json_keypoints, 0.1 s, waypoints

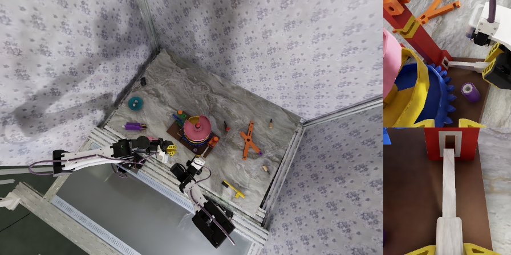R 213 -82 24, 86 -9 -51, -11 -99 -1, 13. L 178 62 182, 44 -80 -40, -87 -25 -43, 13. Camera 168 -44 942, 20 11 -97, 50 -87 0
{"right": {"points": [110.6, -70.5, 85.4, 215.3, -65.0, 24.6, 211.6, -98.1, 24.4]}, "left": {"points": [125.5, 158.8, 230.3, 163.6, 58.1, 174.9, 191.9, 66.4, 188.8]}}

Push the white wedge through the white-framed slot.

{"right": {"points": [125.4, -71.4, 86.1, 230.1, -73.7, 26.7, 227.6, -93.6, 26.4]}, "left": {"points": [124.8, 158.5, 230.1, 163.9, 58.2, 174.9, 191.6, 66.4, 188.9]}}
